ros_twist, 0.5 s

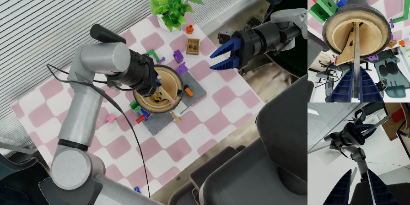R 313 -135 311, 14 97 19, -53 24 -82, 34. L 379 20 251, -23 -45 -86, 89 -46 1, 12. Camera 153 208 1120, 20 -15 -97, -59 -81 0

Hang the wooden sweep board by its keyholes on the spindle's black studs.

right_twist: {linear: {x: 0.000, y: 0.000, z: 0.000}, angular: {x: 0.00, y: 0.00, z: 0.00}}
right_gripper: {position: 0.034}
left_twist: {linear: {x: -0.001, y: 0.000, z: -0.017}, angular: {x: 0.00, y: 0.00, z: 0.00}}
left_gripper: {position: 0.000}
